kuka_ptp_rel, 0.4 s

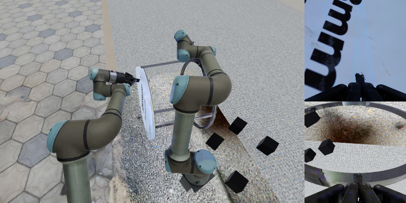R joints 52 -69 80 -113 -127 66, 521 -688 616, -22 -57 -79, 95 -31 -5, 1. L joints 60 -47 69 -144 -146 53, 663 -233 575, -15 -87 -47, 99 -17 0, 1. Camera -69 118 1321, 53 -34 -77, -54 -84 0

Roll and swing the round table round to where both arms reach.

R: PTP_REL {A1 0.47, A2 0.11, A3 0.42, A4 -0.75, A5 -1.38, A6 0.42}
R: GRIP(0.0)
L: PTP_REL {A1 -0.06, A2 0.05, A3 -0.14, A4 0.01, A5 0.03, A6 -0.09}
L: GRIP(0.4)
